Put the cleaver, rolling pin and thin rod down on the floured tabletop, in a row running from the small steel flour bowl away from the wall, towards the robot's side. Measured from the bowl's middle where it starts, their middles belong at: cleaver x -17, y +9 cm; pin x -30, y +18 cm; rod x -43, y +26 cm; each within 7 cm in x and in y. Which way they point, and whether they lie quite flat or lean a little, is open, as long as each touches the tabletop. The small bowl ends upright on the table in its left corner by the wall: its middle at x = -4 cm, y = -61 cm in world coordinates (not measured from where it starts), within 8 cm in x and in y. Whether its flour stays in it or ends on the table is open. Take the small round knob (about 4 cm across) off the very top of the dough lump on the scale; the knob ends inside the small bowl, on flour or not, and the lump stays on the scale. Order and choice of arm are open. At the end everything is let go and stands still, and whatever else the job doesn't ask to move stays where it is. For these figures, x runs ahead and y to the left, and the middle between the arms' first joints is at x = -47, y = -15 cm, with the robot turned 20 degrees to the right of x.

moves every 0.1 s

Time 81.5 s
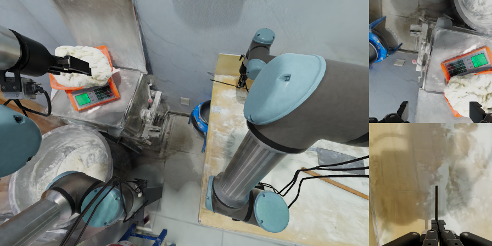C568 R578681375500600500467500406004 L416589325500588548400498503087

R591485453
R603483438500498500496
R611482421
R589486433
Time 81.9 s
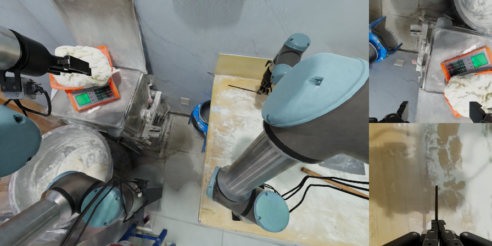C568 R603676360500600500468500405004 L416589325500588548400498503087

R595485415500498500496
R595486401
R574490418
R573490405500498500496
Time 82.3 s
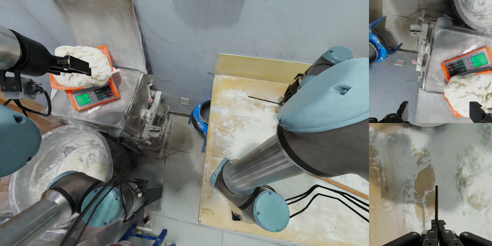C568 R625673339501600500469500405004 L416589325500588548400498503087

R565492399
R560493392500497501496
R551494395
R539496408
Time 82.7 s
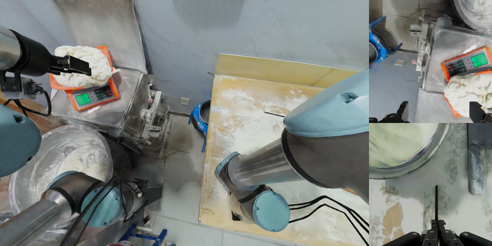C568 R640671314500600500471500404004 L416589325500588548400498503087

R526498430
R515499454
R508500474
R504500487
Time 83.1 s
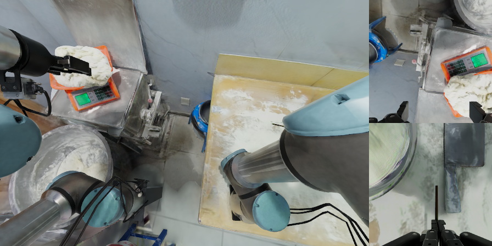C568 R645670301500600500472500404004 L416589325500588548400498503087

R502501494
R501501497
R500501499
hold
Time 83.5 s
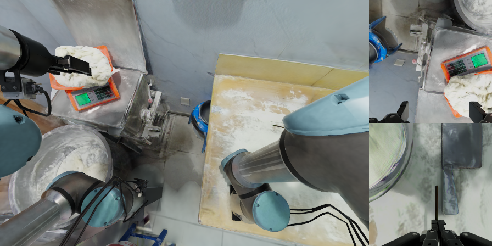C568 R645670300500600500472500404004 L416589325500588548400498503087

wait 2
R503501497
R513503488
R527506472500499500496
R542510452
R556514430500498500496
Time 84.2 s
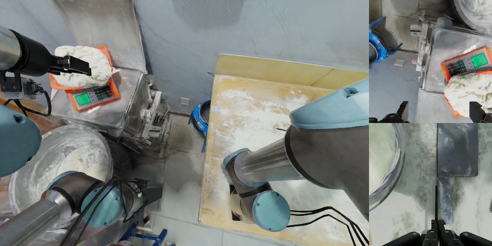C568 R651672294500600500472500404004 L416589325500588548400498503087

R565517408
R568520388500497500496
R552516408
R548517396
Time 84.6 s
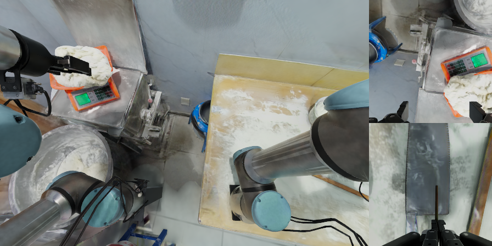C568 R666676271500600500474500403004 L416589325500588548400498503087

R542519384500497500496
R531515406
R527517392
R520518384500498500496
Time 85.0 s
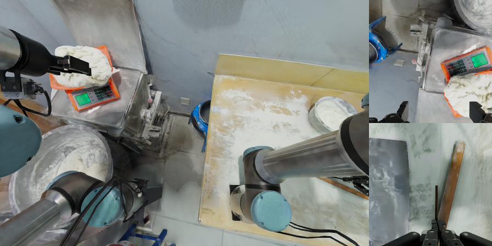C568 R674679246500600500476500403004 L416589325500588548400498503087

R513519374500498500496
R507515400
R500515403
R495513412500498500496
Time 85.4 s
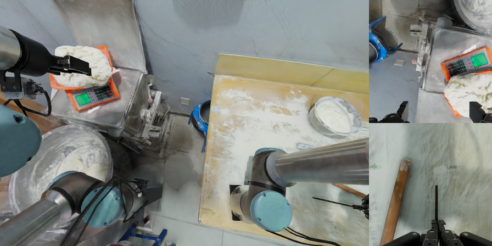C568 R677683219500600500477500403004 L416589325500588548400498503087

R492512420
R492510436
R494507457
R496505474
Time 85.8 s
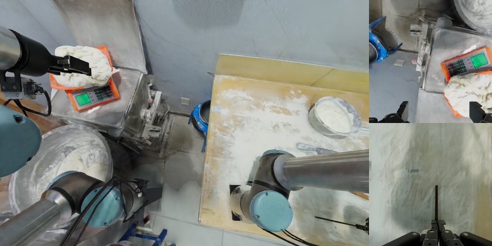C568 R675686203500600500479500402004 L416589325500588548400498503087

R498503487
R499502494
R499501497
hold
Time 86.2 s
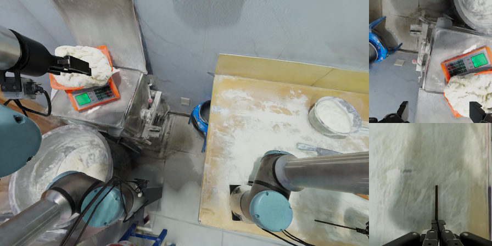C568 R674686201500600500479500402004 L416589325500588548400498503087

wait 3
R500504500
R500508501
R500512501
R500514501
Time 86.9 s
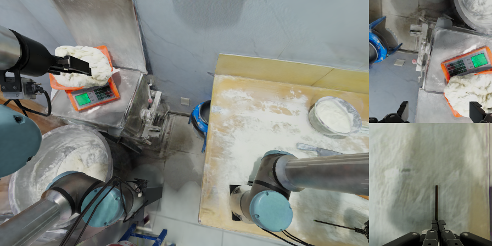C568 R674688201500600500479500402004 L416589325500588548400498503087

R500514500
R500513500
R500511500
R500509500
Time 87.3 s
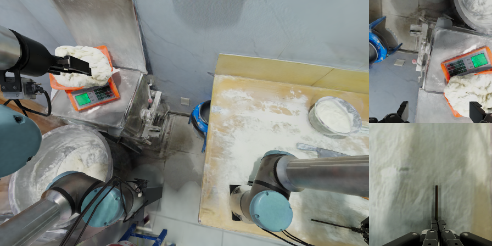C568 R674691201500600500479500402004 L416589325500588548400498503087

R500506500500500500518
R500503500500500500518
R500501500500500500518
R500500500500500500519
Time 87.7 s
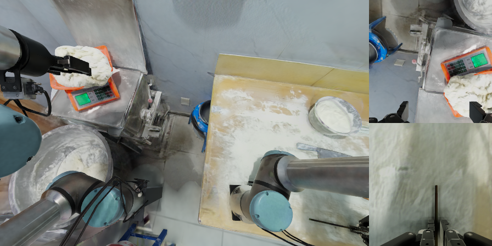C568 R674692201500600500479500402017 L416589325500588548400498503087

R500495500500500500510
R500490500
R500484501500500500516
R501480500500500500516
